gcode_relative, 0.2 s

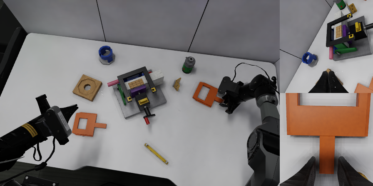R 471 -347 15, 7 24 -97, 95 -32 -1, 27. L 264 180 276, 74 -39 -55, -67 -47 -57, 0. Camera 101 -46 870, 38 6 -92, 16 -99 0

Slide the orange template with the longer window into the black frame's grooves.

T1 G91 G1 X0.1 Y0.1 Z-0.4 A0.0 B0.0 C0.0 S0.0
